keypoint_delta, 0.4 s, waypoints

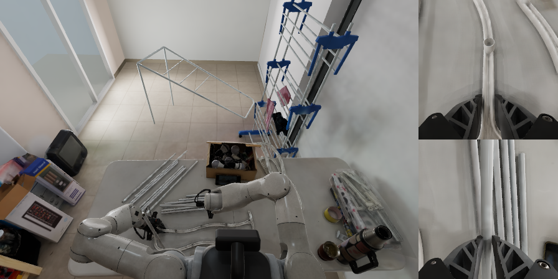R 9 1120 499, -14 94 32, -1 -33 95, 11. L -254 1183 382, 53 85 -3, -6 0 -100, 14. Camera 1196, 1 74 68, 100 -1 0

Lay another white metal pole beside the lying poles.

R499526495520497515518504493 L500500500501500514499500485
